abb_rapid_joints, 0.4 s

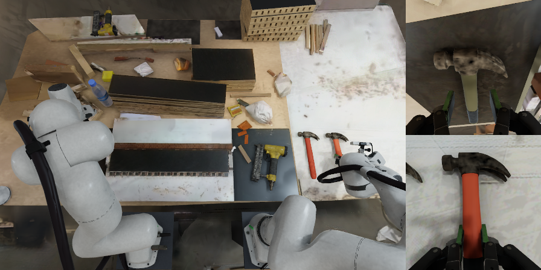R joints 67 -42 -131 -141 -5 180 -67, 345 -696 15, 52 0 -85, -1 -100 -1, 27. L joints 8 28 24 -119 3 128 38, 403 585 51, -38 4 -93, -13 -99 1, 58. Camera 53 12 1137, 34 -1 -94, 0 -100 1
T_ROB_R: MoveAbsJ [67.2,-41.8,-130.8,-140.7,-4.8,180.1,-67.0], vmax, fine, tool0;
T_ROB_R: g_MoveTo 27.4;
T_ROB_L: MoveAbsJ [8.4,28.1,24.0,-119.3,3.4,127.6,38.3], vmax, fine, tool0;
T_ROB_L: g_MoveTo 57.6;

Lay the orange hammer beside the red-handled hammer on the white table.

T_ROB_R: MoveAbsJ [67.6,-44.9,-131.3,-139.2,-5.9,181.1,-68.2], vmax, fine, tool0;
T_ROB_R: g_MoveTo 53.6;
T_ROB_L: MoveAbsJ [9.9,31.5,23.3,-119.8,2.0,131.8,39.1], vmax, fine, tool0;
T_ROB_L: g_MoveTo 58.0;
